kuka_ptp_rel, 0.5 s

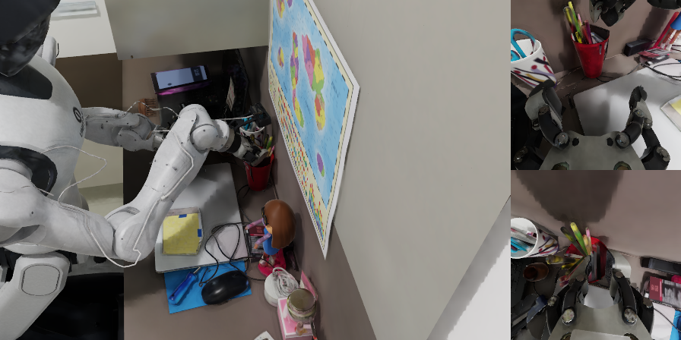R joints -39 -95 43 -78 -78 34 70, 566 72 155, 71 19 -68, 25 -97 -1, 22. L joints 103 -70 -76 -112 77 -5 -6, 430 143 100, 89 -41 -17, -42 -91 0, 108. Camera 368 -870 1118, 13 67 -73, 98 -18 1

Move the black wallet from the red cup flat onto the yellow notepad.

R: PTP_REL {A1 1.87, A2 -0.13, A3 0.22, A4 1.08, A5 0.86, A6 -0.65, A7 5.54}
R: GRIP(17.0)
L: GRIP(108.2)
